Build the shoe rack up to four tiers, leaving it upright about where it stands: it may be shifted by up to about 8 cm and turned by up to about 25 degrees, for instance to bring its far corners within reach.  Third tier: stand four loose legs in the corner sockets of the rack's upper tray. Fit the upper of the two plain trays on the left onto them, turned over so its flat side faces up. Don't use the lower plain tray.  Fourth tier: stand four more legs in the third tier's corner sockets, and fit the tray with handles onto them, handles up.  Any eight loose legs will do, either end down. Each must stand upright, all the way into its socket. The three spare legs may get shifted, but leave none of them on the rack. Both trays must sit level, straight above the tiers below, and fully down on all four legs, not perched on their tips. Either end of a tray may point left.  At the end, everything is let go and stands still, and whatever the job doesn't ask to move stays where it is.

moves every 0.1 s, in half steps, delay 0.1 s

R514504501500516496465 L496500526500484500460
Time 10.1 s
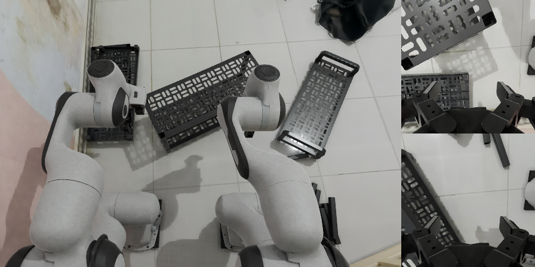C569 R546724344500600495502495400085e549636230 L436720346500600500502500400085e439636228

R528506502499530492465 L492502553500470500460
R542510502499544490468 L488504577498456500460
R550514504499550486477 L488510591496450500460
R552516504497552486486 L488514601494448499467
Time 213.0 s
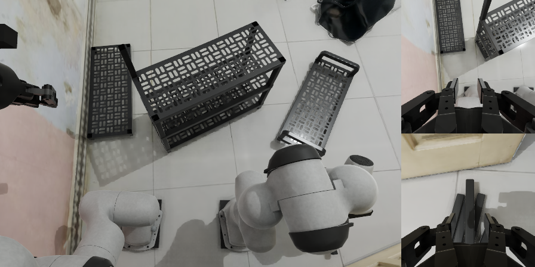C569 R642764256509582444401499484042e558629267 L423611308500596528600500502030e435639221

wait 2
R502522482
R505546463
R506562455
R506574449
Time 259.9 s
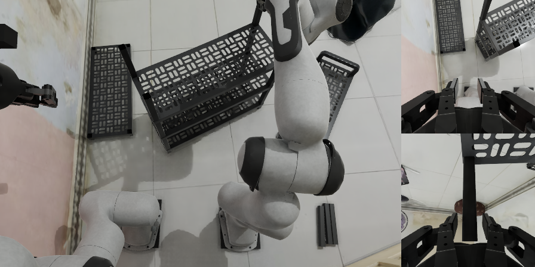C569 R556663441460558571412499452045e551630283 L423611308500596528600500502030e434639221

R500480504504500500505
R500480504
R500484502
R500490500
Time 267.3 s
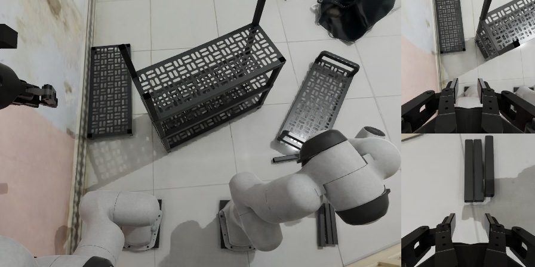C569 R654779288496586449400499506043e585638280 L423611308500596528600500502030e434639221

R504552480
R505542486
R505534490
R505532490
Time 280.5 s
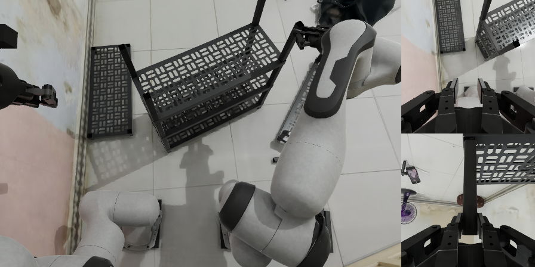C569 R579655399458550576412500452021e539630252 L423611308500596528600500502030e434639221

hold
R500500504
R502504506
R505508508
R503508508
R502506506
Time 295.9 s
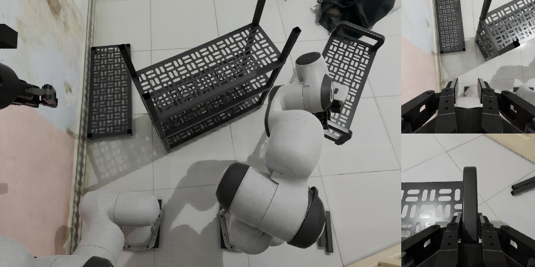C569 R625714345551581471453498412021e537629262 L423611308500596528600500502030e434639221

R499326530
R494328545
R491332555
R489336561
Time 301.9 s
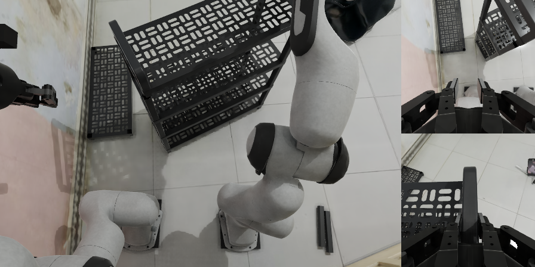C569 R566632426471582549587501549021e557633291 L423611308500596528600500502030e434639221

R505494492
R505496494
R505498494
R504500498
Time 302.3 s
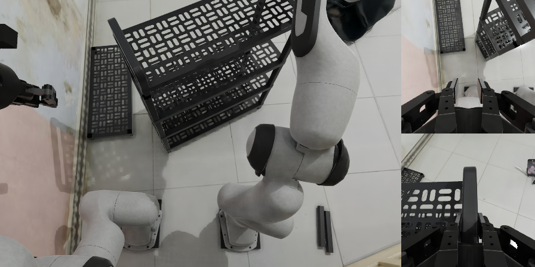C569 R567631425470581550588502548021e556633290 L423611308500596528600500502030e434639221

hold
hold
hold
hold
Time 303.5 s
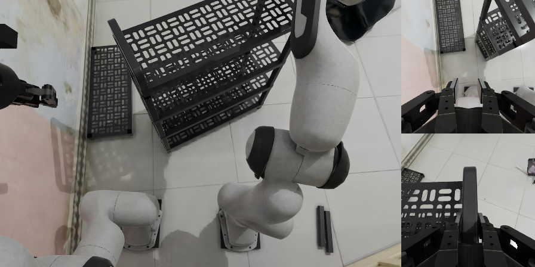C569 R566633425470581550588503548021e556632288 L423611308500596528600500502030e434639221

R500500494
R500500496
hold
hold
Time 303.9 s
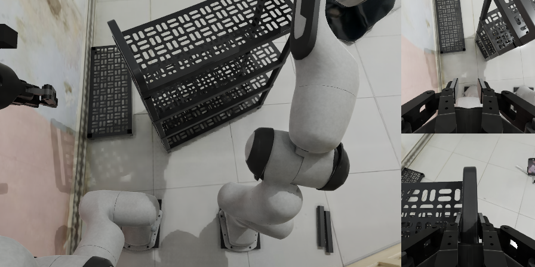C569 R566633424470581550588503548021e555632287 L423611308500596528600500502030e434639221

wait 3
R500502500
R500504500
R500510500
R500514500
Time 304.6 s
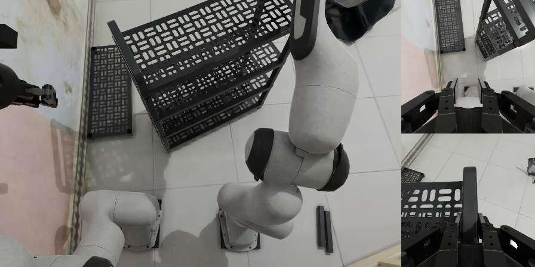C569 R566634424470581550588503548021e555631287 L423611308500596528600500502030e434639221

R500518500
R500520498
R500516498
R500516496
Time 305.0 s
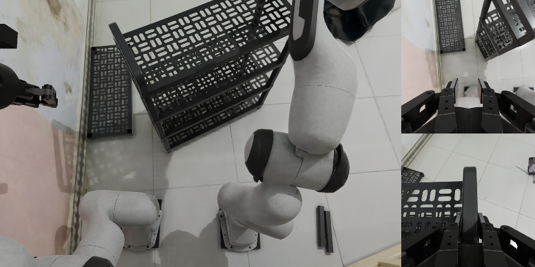C569 R566636424470581550588503548021e555631286 L423611308500596528600500502030e434639221

R500516496
R500514496
R500516496
R500516498
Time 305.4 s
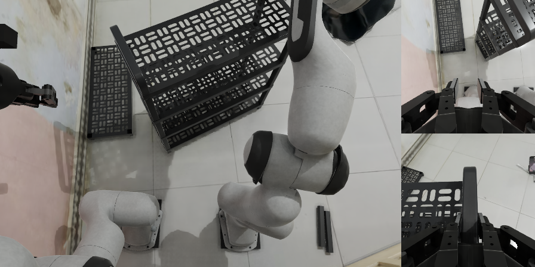C569 R566639424470581550588503548021e554631285 L423611308500596528600500502030e434639221

R500514498
R498514498
R500514500
R500514500
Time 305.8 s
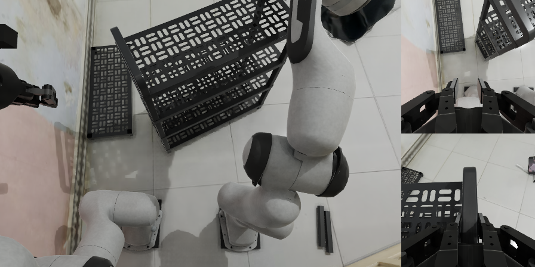C569 R566639424470581551588502548022e554631284 L423611308500596528600500502030e434639221

R500514502
R500514502
R500514502
R500512500
R500512500
R500506500
R500500500500500500490
R500500500500500500538
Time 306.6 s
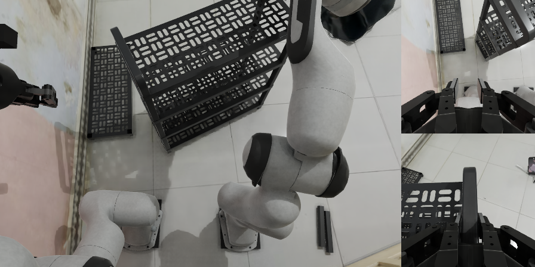C569 R566639424470581551588502548022e554631283 L423611308500596528600500502030e434639221

R500500500500500500538
R500500500500500500538
R502494500502500498530
R504488500502500498522
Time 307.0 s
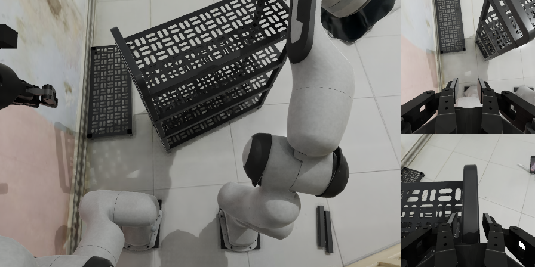C569 R566640424469581550588504548046e554631283 L423611308500596528600500502030e434639221

R504488500502500498514
R504490500502500498505
R502492502
R502494502
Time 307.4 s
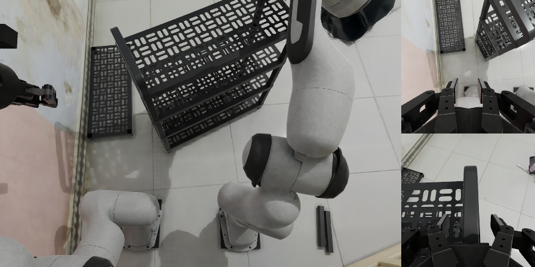C569 R566639423470580551588503547060e554630283 L423611308500596528600500502030e434639221

R502498504
R502500504
R502500504
R502502504
R502502504
R513472485
R525442464
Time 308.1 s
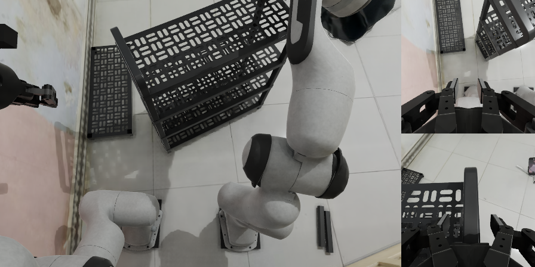C569 R566638423470580552588502548060e554630283 L423611308500596528600500502030e434639221

R534416445
R539402433
R526428448
R511458467
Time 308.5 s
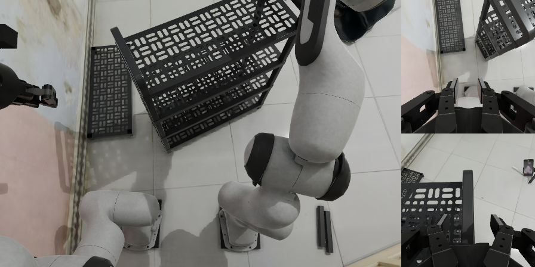C569 R572625416472580553588500547060e555630283 L423611308500596528600500502030e434639221

R497486486
R492502495496498504500
R494504499
R496500502
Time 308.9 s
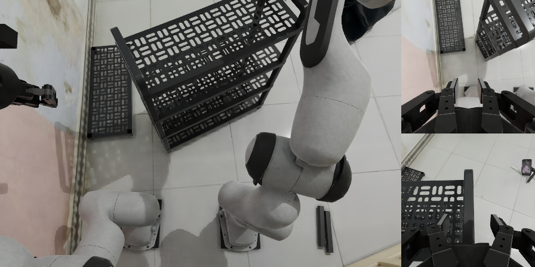C569 R572624414471581551588501548060e555630283 L423611308500596528600500502030e434639221

R496498502
R498496500
R498496500
hold
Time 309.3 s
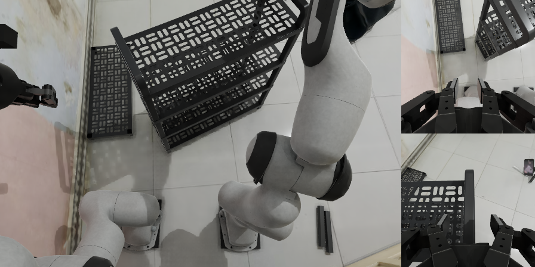C569 R572624414470580551588502548060e555631283 L423611308500596528600500502030e434639221

hold
hold
hold
hold
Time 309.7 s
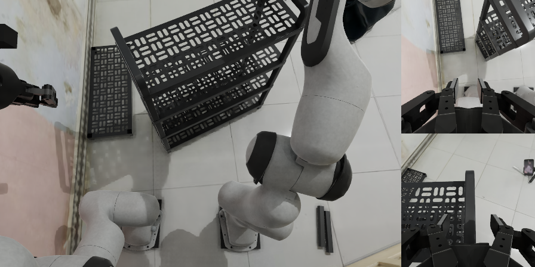C569 R572623414470580551588502548060e555631283 L423611308500596528600500502030e434639221

hold
hold
hold
hold
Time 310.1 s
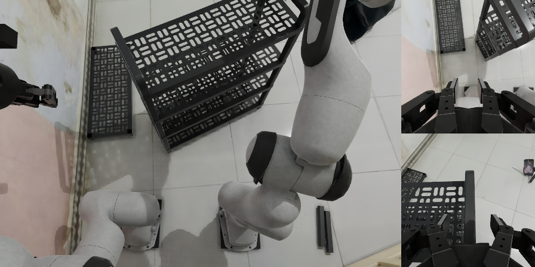C569 R572623414470580551588502548060e555631283 L423611308500596528600500502030e434639221

hold
hold
hold
hold
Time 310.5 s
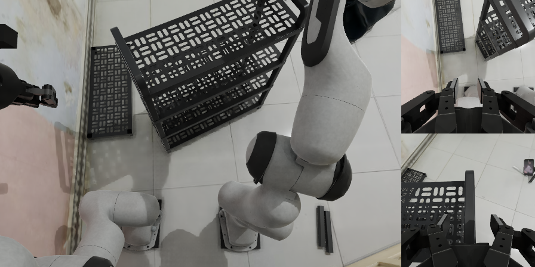C569 R572623414470580551588502548060e555631283 L423611308500596528600500502030e434639221

hold
hold
hold
hold
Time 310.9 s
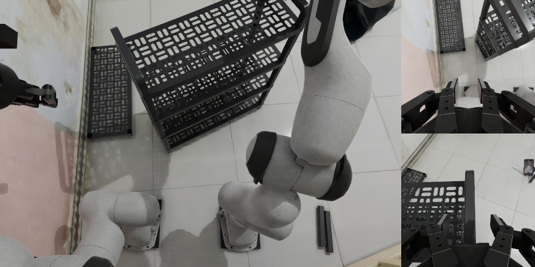C569 R572623414470580551588502548060e555631283 L423611308500596528600500502030e434639221

done
